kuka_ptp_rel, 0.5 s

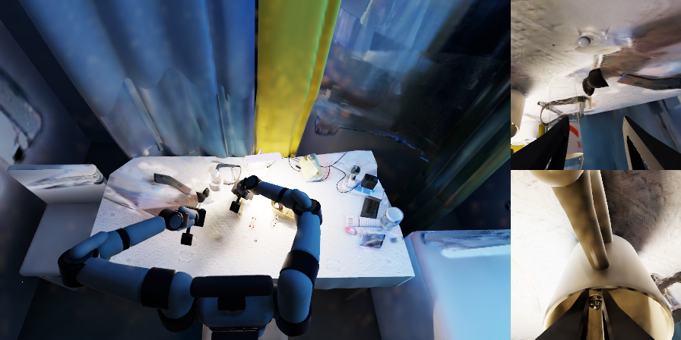R joints -69 14 -85 -67 -31 -6 -56, 521 -20 70, 25 -6 -97, 44 90 5, 10. L joints -77 72 -92 -127 -77 -23 -46, 378 191 170, 52 8 -85, 13 98 17, 44. Camera -138 -41 1267, 55 -2 -83, -2 -100 1

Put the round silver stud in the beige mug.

R: PTP_REL {A1 1.61, A2 -1.44, A3 0.55, A4 2.81, A5 -1.41, A6 -0.82, A7 0.71}
R: GRIP(0.0)
L: GRIP(45.2)
